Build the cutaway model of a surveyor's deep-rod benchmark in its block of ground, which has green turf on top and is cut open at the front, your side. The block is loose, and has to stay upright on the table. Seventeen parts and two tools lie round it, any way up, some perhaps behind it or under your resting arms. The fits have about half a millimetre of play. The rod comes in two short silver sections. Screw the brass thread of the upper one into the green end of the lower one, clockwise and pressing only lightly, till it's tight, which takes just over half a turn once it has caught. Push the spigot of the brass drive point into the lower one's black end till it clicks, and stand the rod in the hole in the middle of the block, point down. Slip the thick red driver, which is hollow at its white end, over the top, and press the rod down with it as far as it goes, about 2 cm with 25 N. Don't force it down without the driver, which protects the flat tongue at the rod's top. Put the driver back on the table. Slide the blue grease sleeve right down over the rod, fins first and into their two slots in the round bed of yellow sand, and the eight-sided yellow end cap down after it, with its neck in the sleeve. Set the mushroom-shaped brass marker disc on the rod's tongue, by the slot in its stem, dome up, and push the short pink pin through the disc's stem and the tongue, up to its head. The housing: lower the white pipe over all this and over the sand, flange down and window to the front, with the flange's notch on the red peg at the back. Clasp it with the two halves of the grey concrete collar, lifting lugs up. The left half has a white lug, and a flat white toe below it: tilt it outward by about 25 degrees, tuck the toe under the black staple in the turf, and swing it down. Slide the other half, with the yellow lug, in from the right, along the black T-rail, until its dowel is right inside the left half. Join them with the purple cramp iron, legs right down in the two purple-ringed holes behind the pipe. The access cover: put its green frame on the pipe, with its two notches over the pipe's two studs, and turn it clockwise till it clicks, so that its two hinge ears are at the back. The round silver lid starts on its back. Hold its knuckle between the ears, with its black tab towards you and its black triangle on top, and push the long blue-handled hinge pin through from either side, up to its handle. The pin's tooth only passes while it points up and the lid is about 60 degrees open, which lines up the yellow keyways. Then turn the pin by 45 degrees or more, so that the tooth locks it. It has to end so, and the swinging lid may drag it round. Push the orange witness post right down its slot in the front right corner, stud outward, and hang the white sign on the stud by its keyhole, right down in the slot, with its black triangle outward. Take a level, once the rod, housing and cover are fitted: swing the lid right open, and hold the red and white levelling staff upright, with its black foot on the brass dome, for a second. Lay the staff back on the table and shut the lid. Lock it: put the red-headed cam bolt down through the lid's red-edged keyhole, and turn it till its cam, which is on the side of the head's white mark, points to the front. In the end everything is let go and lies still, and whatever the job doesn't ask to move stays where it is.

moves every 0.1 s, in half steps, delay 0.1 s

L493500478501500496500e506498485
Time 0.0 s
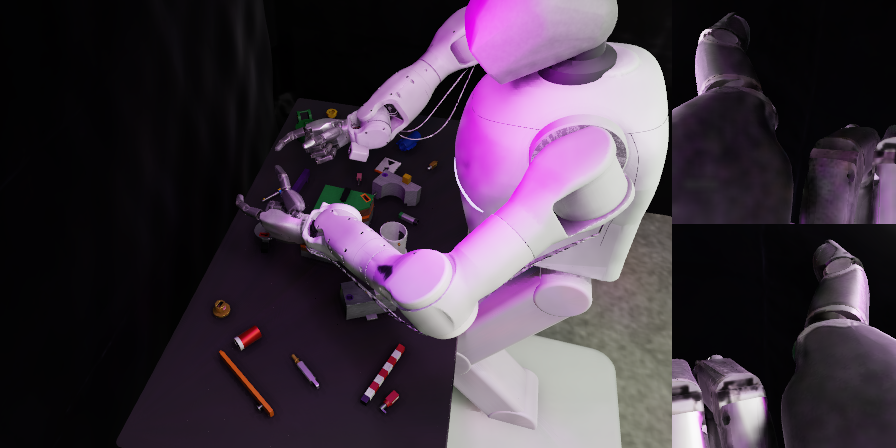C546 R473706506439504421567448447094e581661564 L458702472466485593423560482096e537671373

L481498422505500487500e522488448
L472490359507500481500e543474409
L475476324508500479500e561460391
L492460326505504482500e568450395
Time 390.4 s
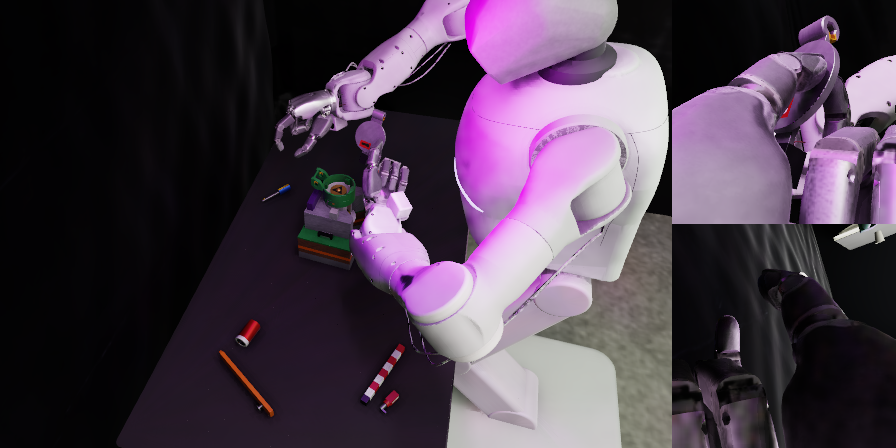C546 R468703497457570443590529468028e570644561 L521673474508415552540550577004e540662359

R480646576492566459500e466528461
R497632574496560464500e469526463
R511614566499554470500e475524465
R518590554500544477500e481520471
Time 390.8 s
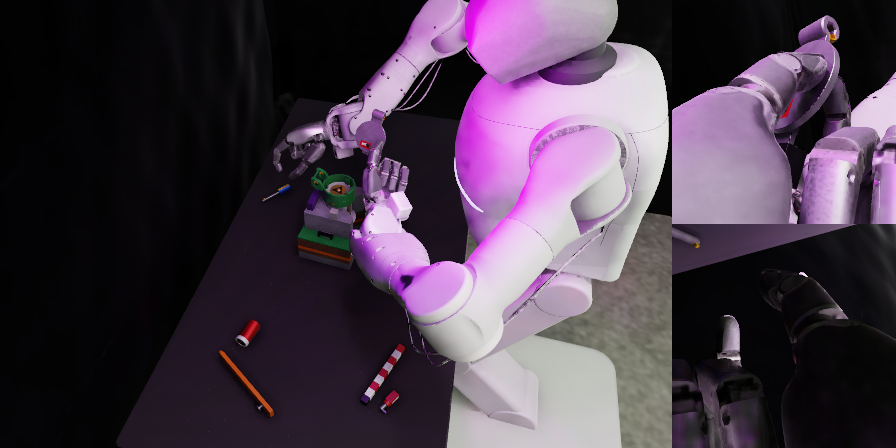C546 R466729512455579459573506432028e564649554 L521673474508415552540550577004e540662359

R517564539502530484500e487514478
R510536523502518490500e492508488
R503512508500506496500e498504495
hold
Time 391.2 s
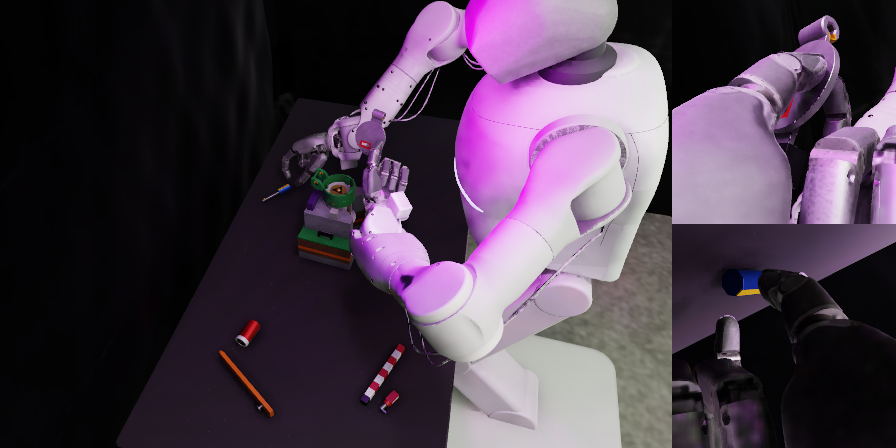C546 R469741519457584468558499419028e561652550 L521673474508415552540550577004e540662359

hold
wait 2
R493508497
R485516494500502500500
R485518490
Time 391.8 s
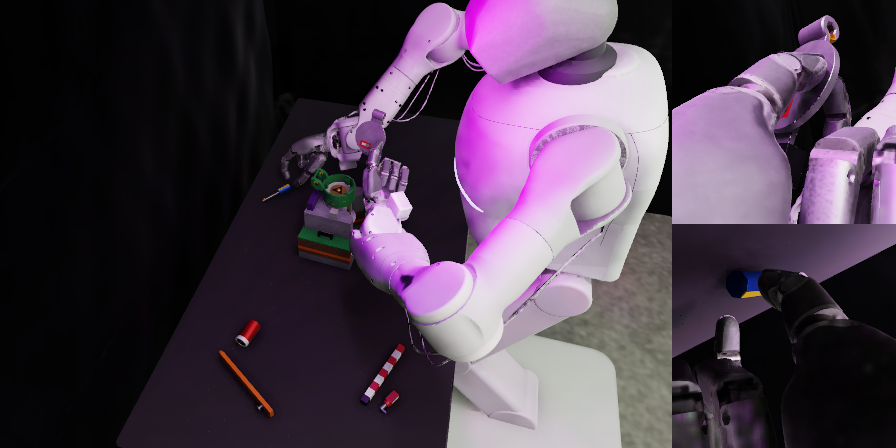C546 R467742519457584469557499418028e561654549 L521673474508415552540550577004e540662359

R486516491
R488516493
R493510495
R494510493e489500483
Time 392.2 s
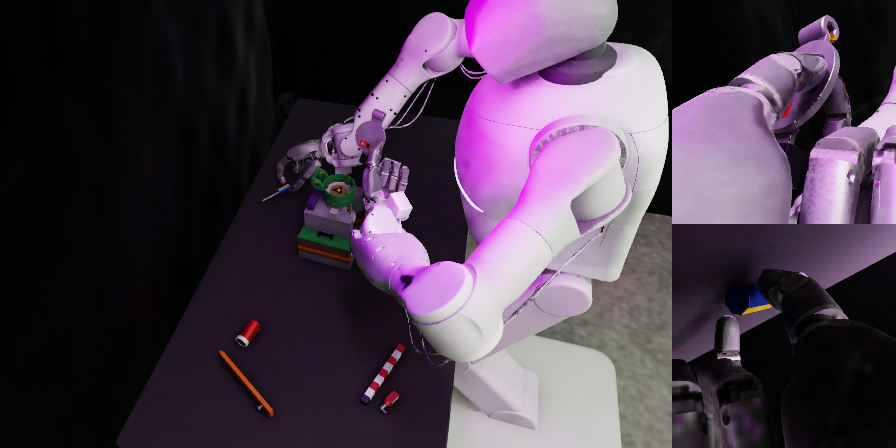C546 R465745518457584469557499418028e559657545 L521673474508415552540550577004e540662359

R491510495e488502481
R491508495
R496506499500502500491
R499504497500500500491
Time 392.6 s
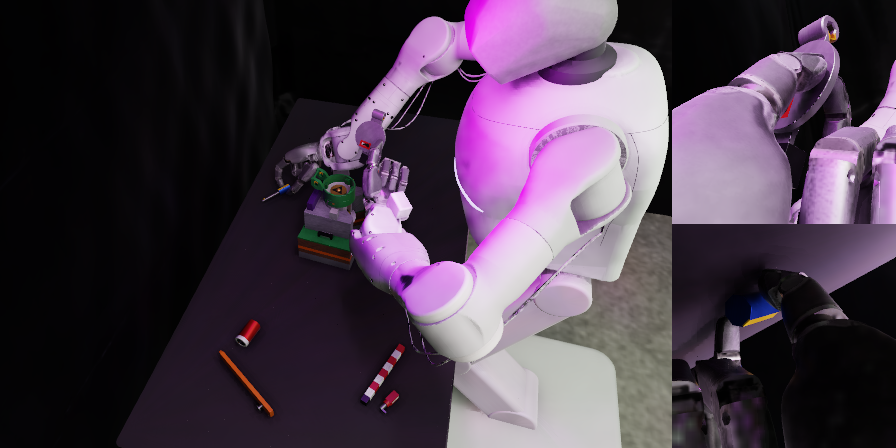C546 R463747518456584469557499418027e558657543 L521673474508415552540550577004e540662359

R500502500500500500493
hold
R502502501500500500481
R502502501500500500482
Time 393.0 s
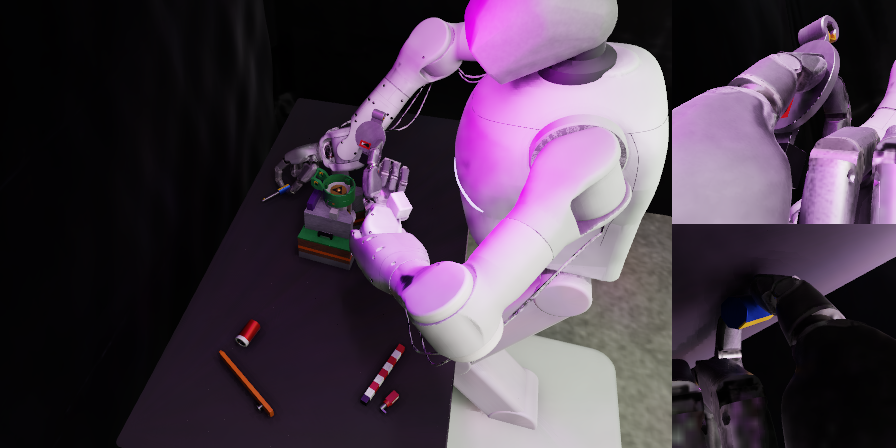C546 R463747517456584469557499418017e558658542 L521673474508415552540550577004e540662359

R500502500500500500487
R500500500500500500487
R500500500500500500487
R500488500
R500476500
R497470501
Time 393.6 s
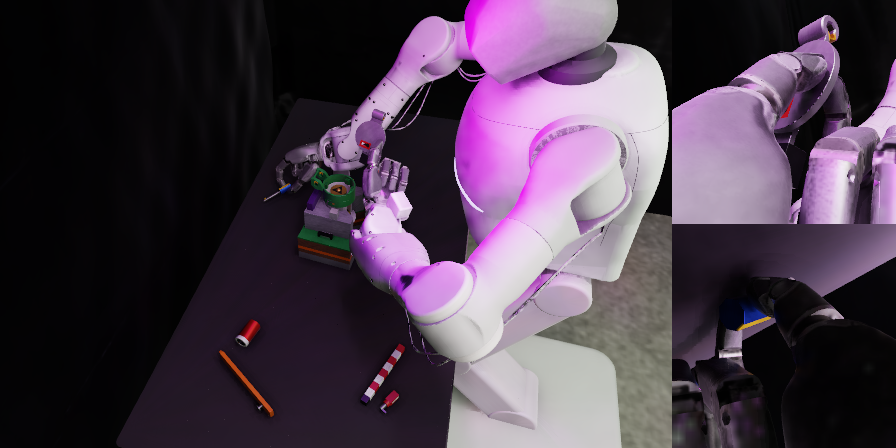C546 R464746517457584469557499418015e558656543 L521673474508415552540550577004e540662359

R497470501e492468505
R497478501e491474501
R496488499
R499496497
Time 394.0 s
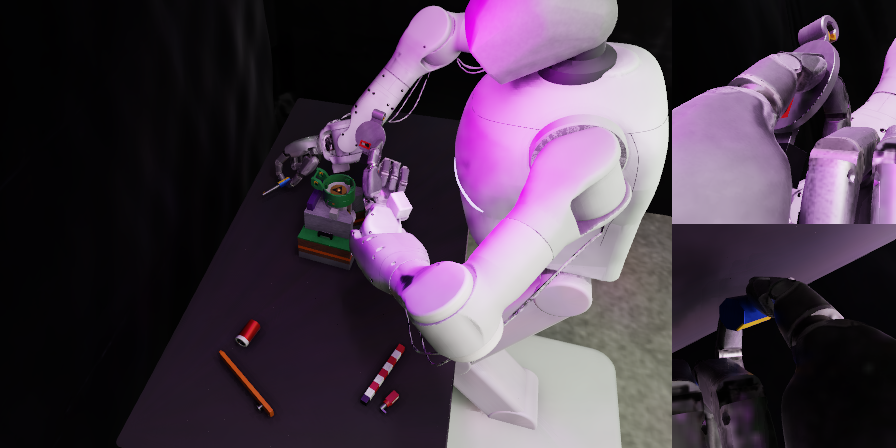C546 R464742518457585469557499418015e557652544 L521673474508415552540550577004e540662359

R498498499
hold
R496496499
R496496499
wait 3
L503498503501502503499e499500502
L514492508499506508499e499500504
L531486514499510515499e497500503
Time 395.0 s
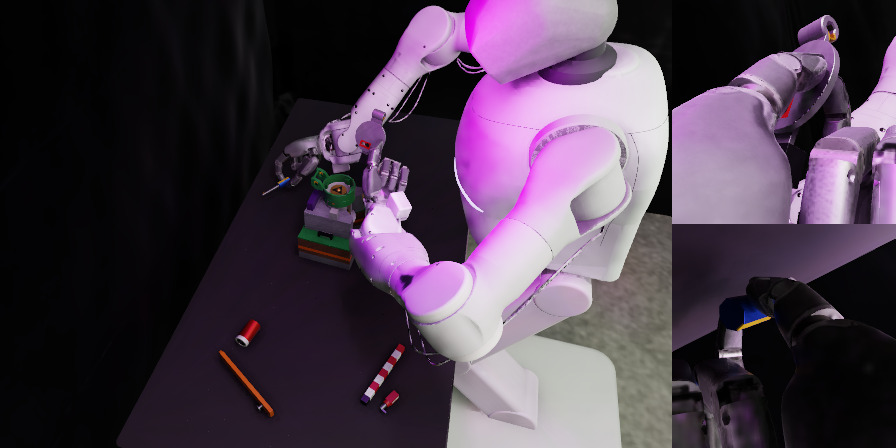C546 R463741517456584469557499418015e557651544 L521673474510415552540551576004e540662359

L546480520498514521499e496500505
L560476523498518527499e495502507
L568476524500520534499e495502509
L574478524500520540499e492502510
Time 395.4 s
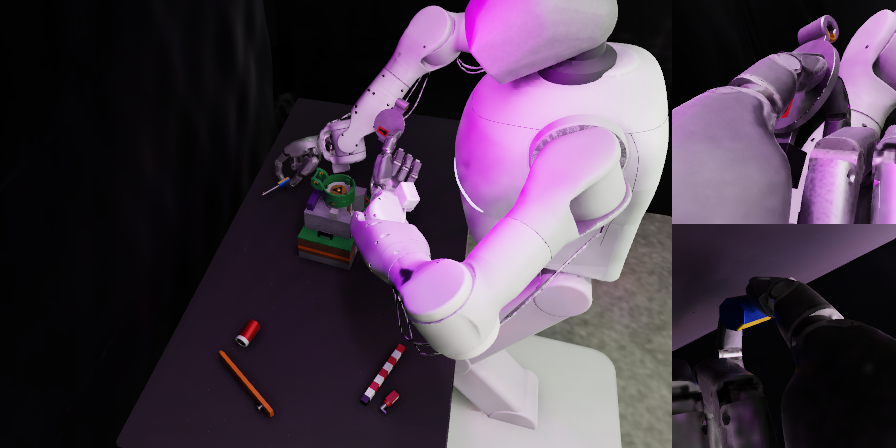C546 R463741517456584469557499418015e557651544 L532668478531419550538559571004e539662360

L578480521497520546499e492500510
L576482518498520551499e492500510
L575486518501516554499e491502512
L568492517501514558499e491502512
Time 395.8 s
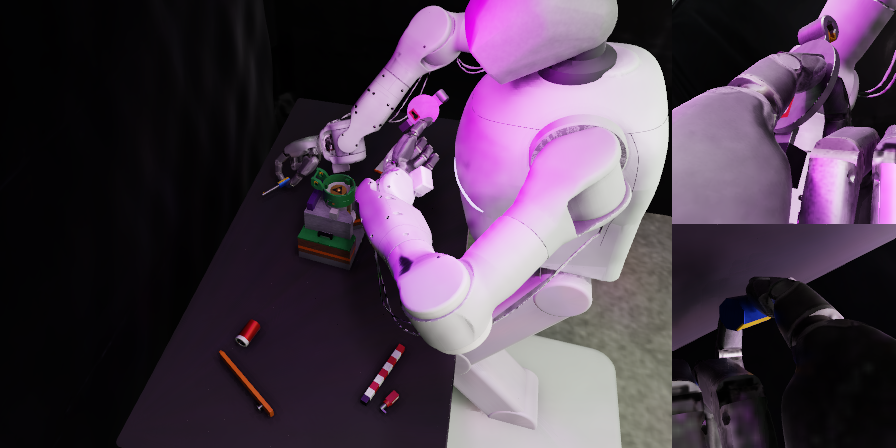C546 R463741517456584469557499418015e557651544 L549665482565438544524572565004e538662362

L558494516502510561499e491502514
L547496516504506562499e491500512
L537496516507504560499e491500514
L530496516509502561499e492502514
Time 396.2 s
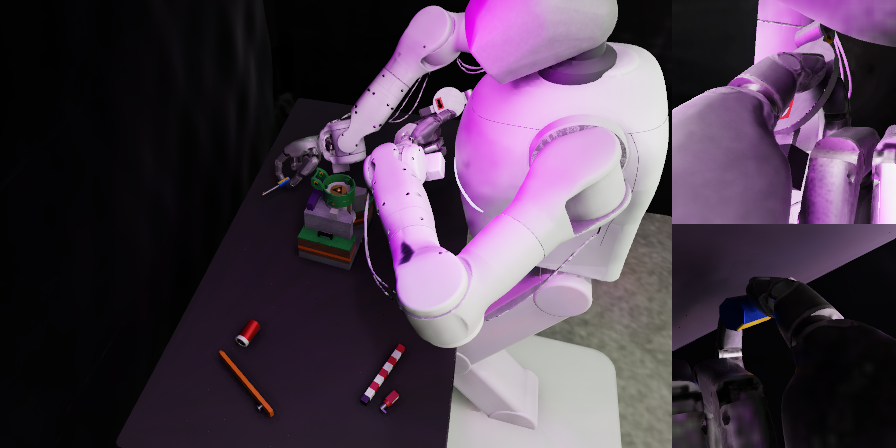C546 R463741517456584469557499418015e557651544 L560664486588473539493574567004e536662365

L521492517510498559499e493502512
L511488517512496554499e493500512
L504484519513494550499e493500512
L497478518514492546499e494500510
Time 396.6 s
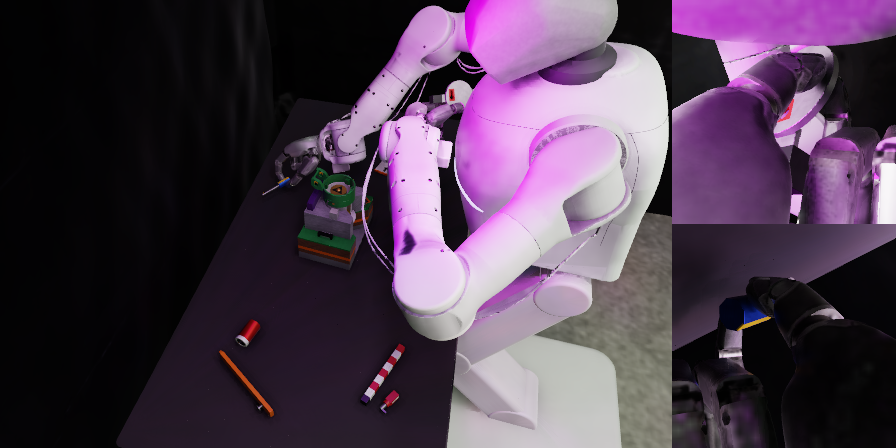C546 R463741517456584469557499418015e557651544 L563662490590513541459557572004e535662367

L494476515515492540499e495500509
L492478514513492533499e495500507
L494480510511494528499e497500507
L497484507509496521499e498500506
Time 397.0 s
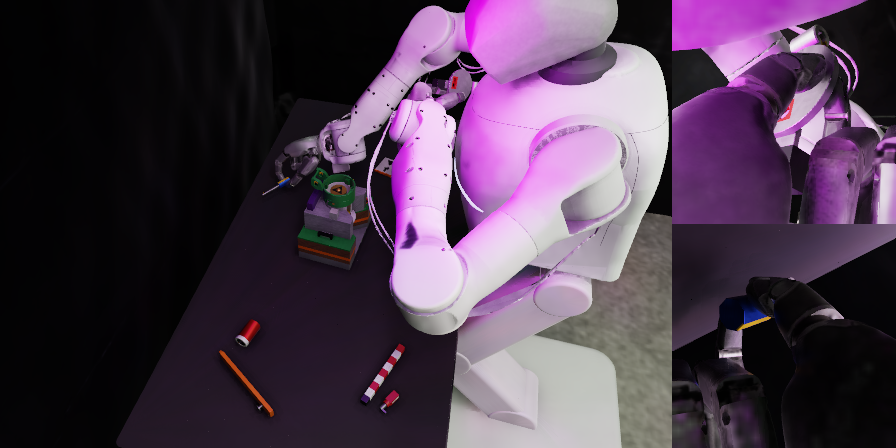C546 R463741517456584469557499418015e557651544 L562657493583530547444539573004e534662369

L498490506506496511499e499500502
L499494502e499500502
hold
hold
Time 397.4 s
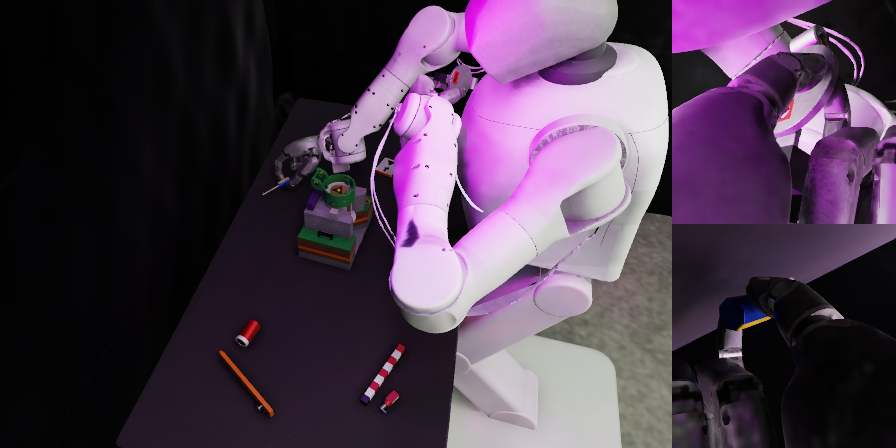C546 R463741517456584469557499418015e557651544 L562656494579534550440532573004e533662369

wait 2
L497502501e500500500
L491508501500498504499e503504499
L482514502500496511499e505506498
L471522502500492517499e506510496
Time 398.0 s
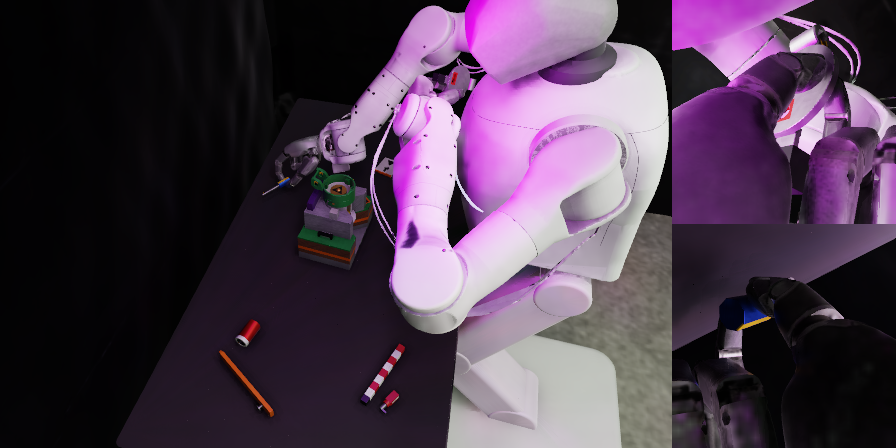C546 R463741517456584469557499418015e557651544 L560657494577537552437529572004e534663369

L463528501498488521499e509512493
L456532498497488525499e512514492
L448538497497486529499e514516490
L439542496497484531499e517518489
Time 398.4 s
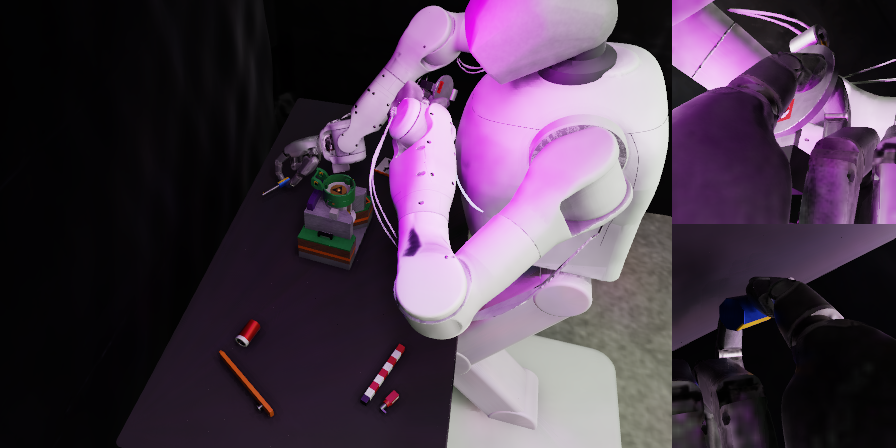C546 R463741517456584469557499418015e557651544 L552663494566549557428519567004e536665368

L434544492496482533499e518518487
L430544488493480536499e520518486
L425546482490480537499e520518486
L423546477490478537499e523518485
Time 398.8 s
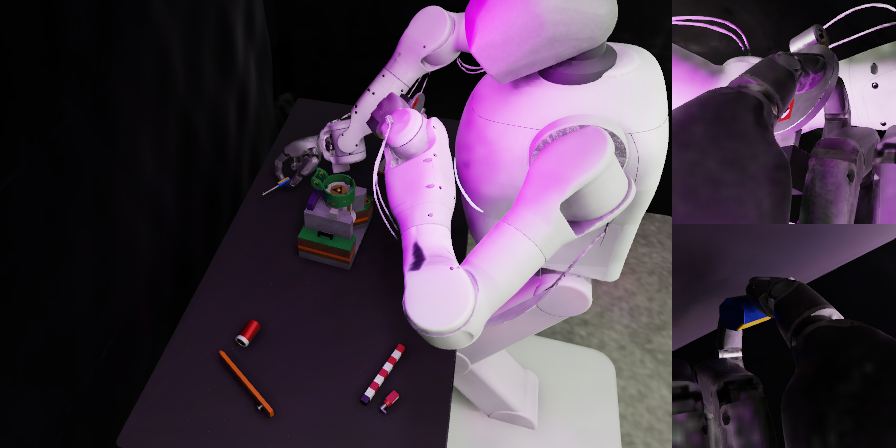C546 R463741517456584469557499418015e557651544 L535673492538568563416497554004e540669365

L423544473490478537499e523516485
L422540468488478538499e522514487
L424538464486480537499e521514489
L427534461485480535499e521514489
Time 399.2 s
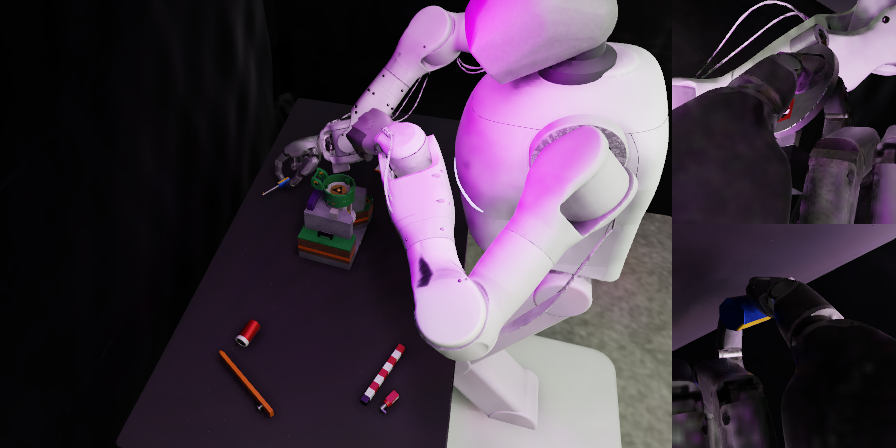C546 R463741517456584469557499418015e557651544 L520681486510579561412479542004e545672362

L434530460483480532499e519512488
L438524459484482530499e519510490
L445520460485484528499e517508489
L454518463486486525499e517506489
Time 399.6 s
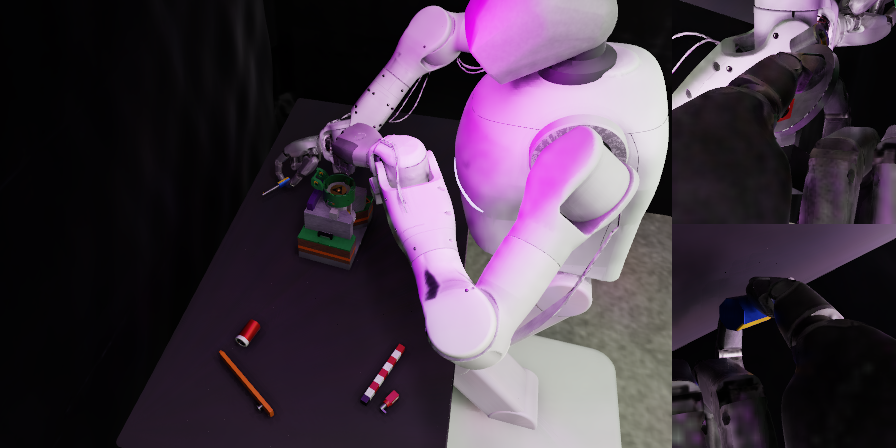C546 R463741517456584469557499418015e557651544 L506686478481584551414461533004e549675360

L461514468490488522499e514506490
L469510473491490518499e511504494
L478506479493492512499e508504495
L488504487495496507499e505502498
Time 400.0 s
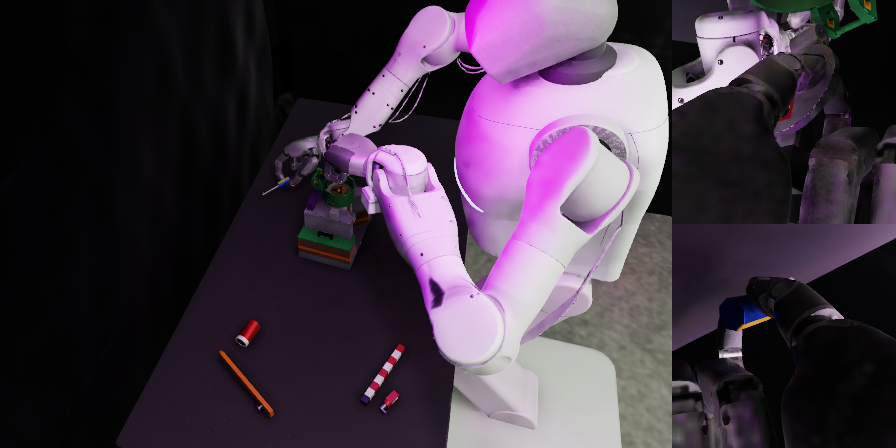C546 R463741517456584469557499418015e557651544 L498689471465584542418451529004e551676358

L496502494e503500499
hold
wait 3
R500488500
R500476500
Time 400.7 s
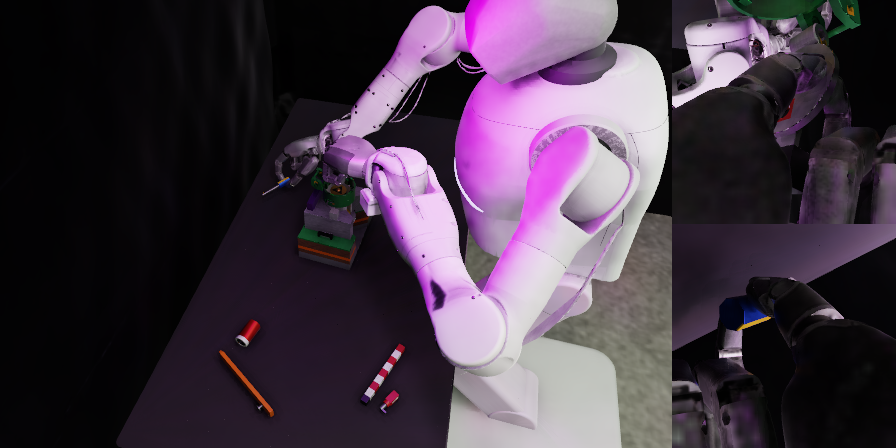C546 R463741517456584469557499418015e557651544 L497689470462583540419449529004e552676358

R499472504
R501480503
R501492503
Re495492496
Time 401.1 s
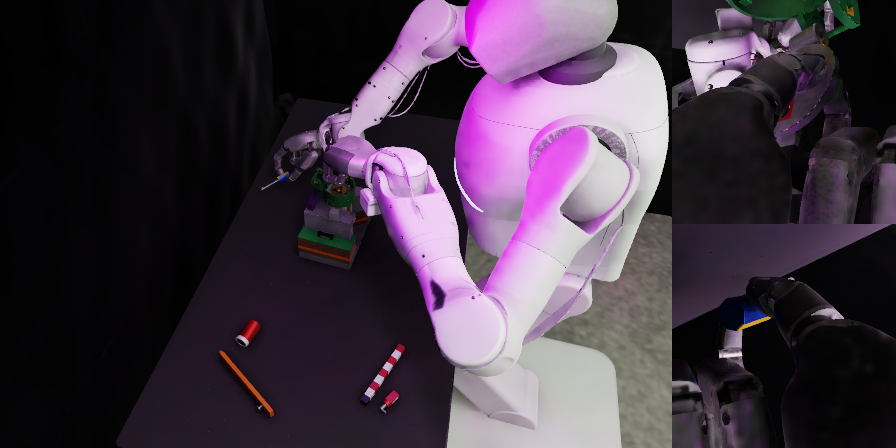C546 R463736517456584468557499418015e557647546 L497689470462583540419449529004e552676358

Re496494494
hold
hold
hold
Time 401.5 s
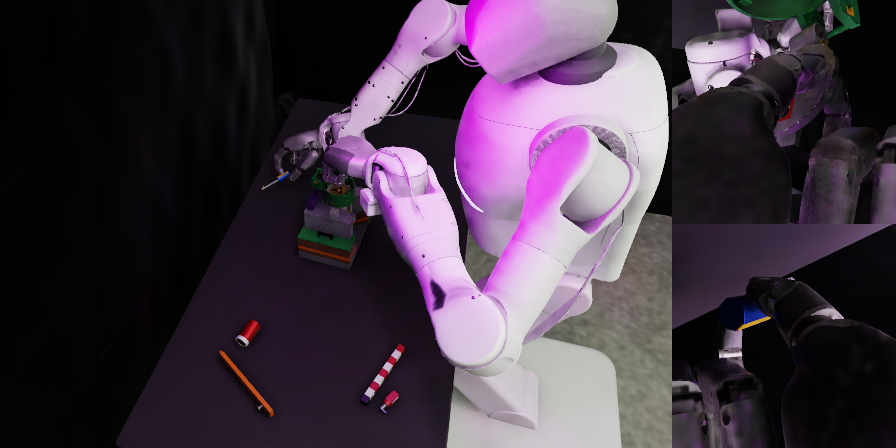C546 R463736517456584469557499418015e556647546 L497689470462583540419449529004e552676358

R506498500499496497490e503496508
R525490497497486497490e520490531
R549476491493472495490e542484559
R570456484489462496490e564476580
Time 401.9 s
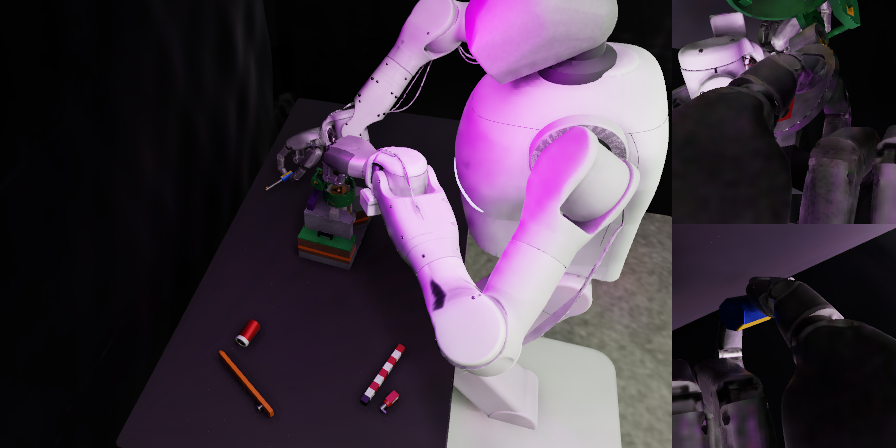C546 R467735516461584464564497423015e560645551 L497689470462583540419449529004e552676358

R583430478489456500490e582472587
R591410475491454507490e595472583
R592400473494454510490e601472573
R586404477498458512490e594478555
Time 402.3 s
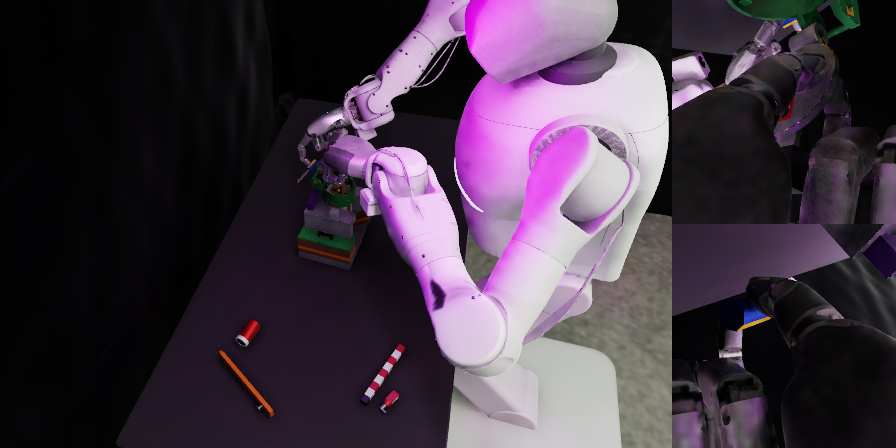C546 R486719510475581447586494450015e577640567 L497689470462583540419449529004e552676358

R568420483499468513490e578484538
R542452490499482508490e548490520
R516482498499494502490e519496507
R504498500
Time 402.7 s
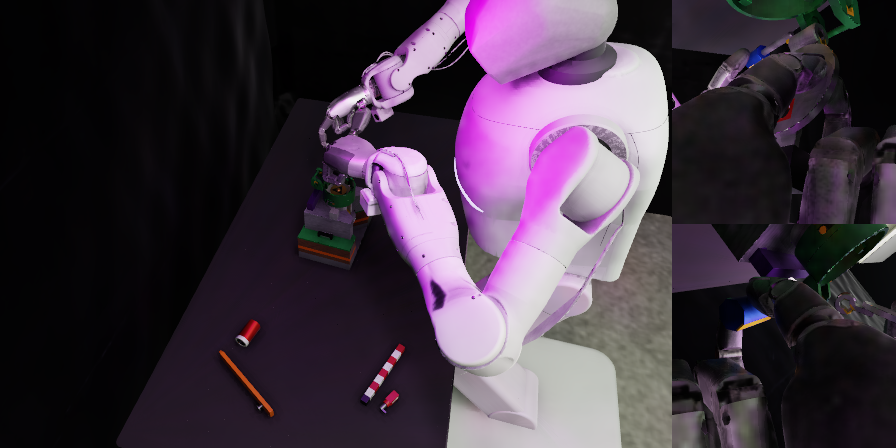C546 R498705507480579442595500468015e591637575 L497689470462583540419449529004e552676358

hold
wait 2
R498500499498504506490
R494500498496508511490
R493500495493508512490
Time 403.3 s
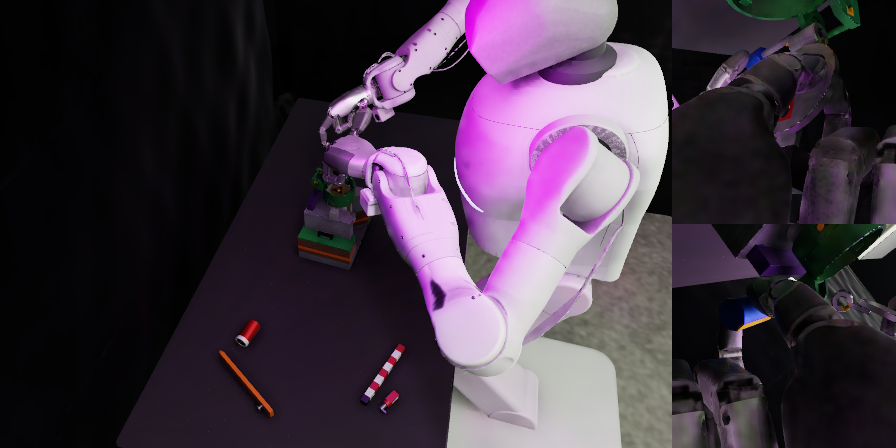C546 R497705507477577441594502466015e591637575 L497689470462583540419449529004e552676358

R493500495494506510490
R495500496494506510490
R495500496496506511490
R497500497497504507490
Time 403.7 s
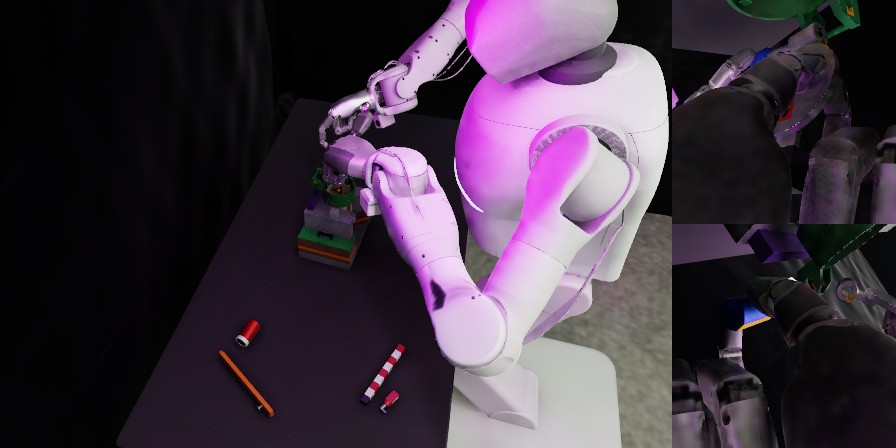C546 R496705506467573440591509461015e591640575 L497689470462583540419449529004e552676358

R495500496495504507490
R493500495495506509490
R495500496496506511490
R495500496496508511490
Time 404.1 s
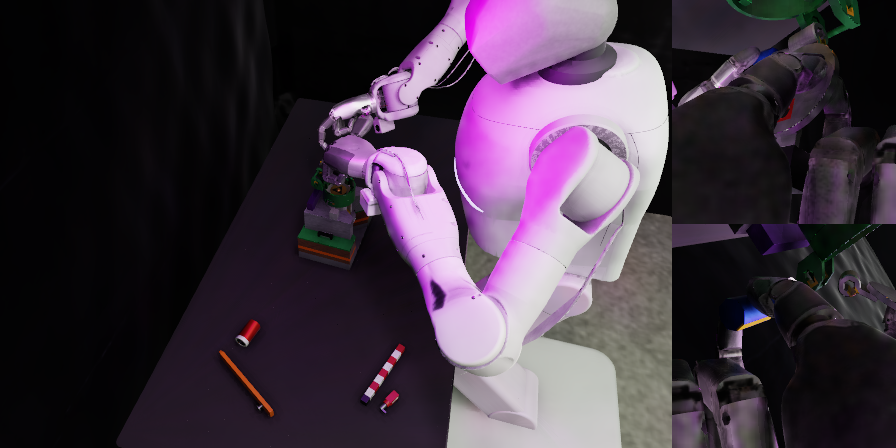C546 R495705505460568439589513457015e590641574 L497689470462583540419449529004e552676358

R497500497495506507490
R495500496495504507490
R493500495494506510490
R497500497497504507490
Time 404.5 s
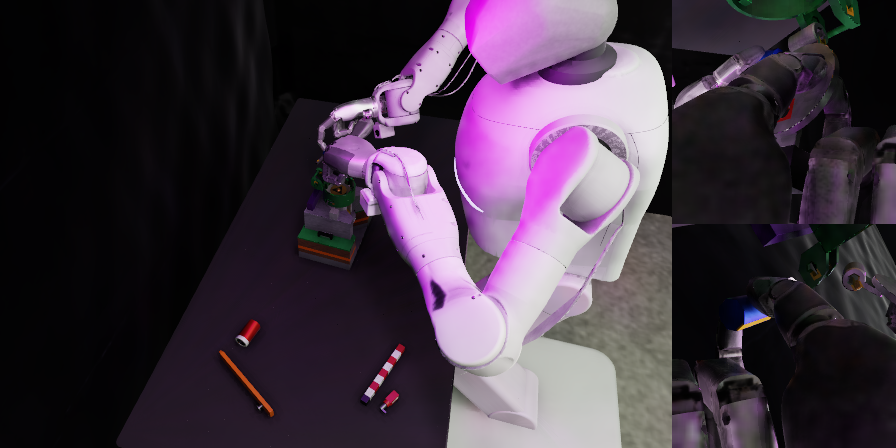C546 R494705505453563439586517452015e590643574 L497689470462583540419449529004e552676358

hold
hold
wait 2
L499502502495492502499
L497504501492486505499
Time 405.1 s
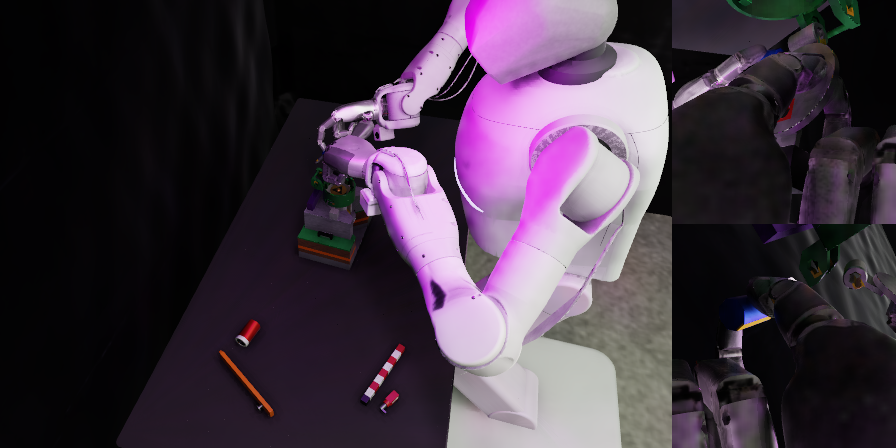C546 R494705505451562439585519451015e589644573 L497689470461584539419449528004e552677359

L499504504489482506499
L499504504488480508499e535576560
L500506506495490502499
L498506506
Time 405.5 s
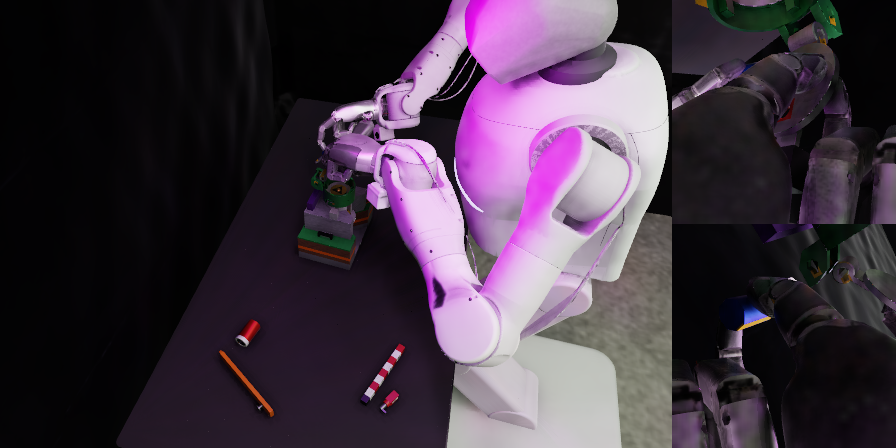C546 R494705505451562439585519451015e589644573 L496690470453584527418447523004e555686366

L497504503
L500502504
L502502507
L500502506
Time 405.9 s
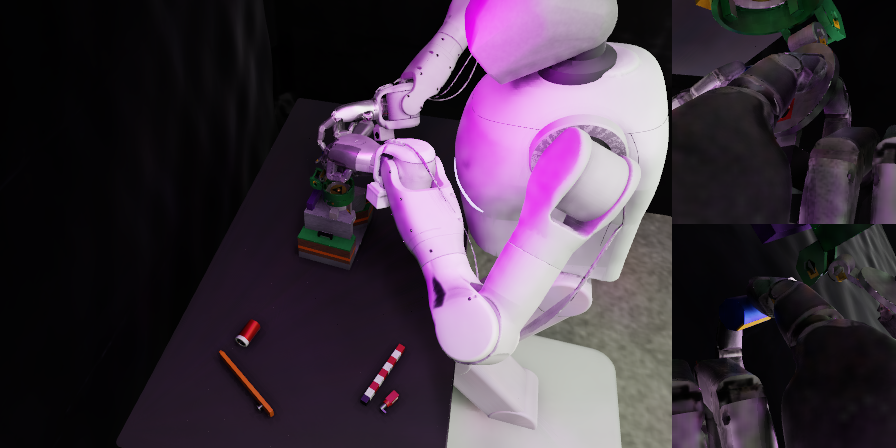C546 R494705505451562439585519451015e589644573 L496691471454584527418448522004e556687368

L497504503
L496506500e507508503
L496504500e507508503
L496504500
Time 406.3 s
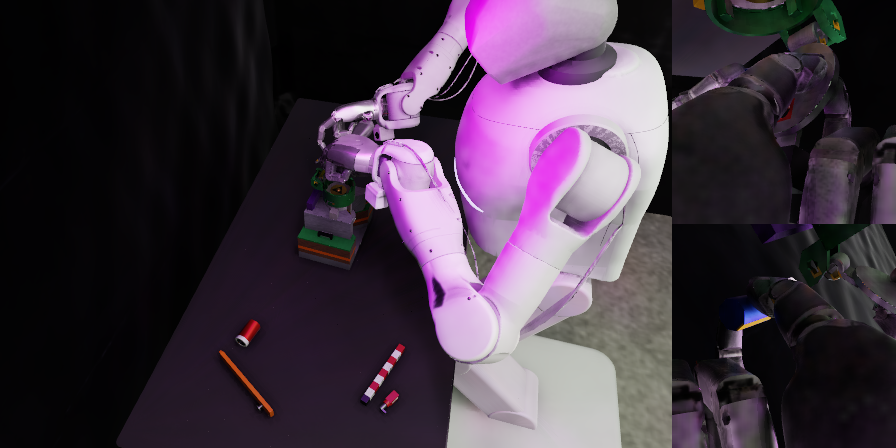C546 R494705505451562439585519451015e589644573 L495692472453584527418448522004e556688369

L496504500
L497506503
L497506503
L497502503
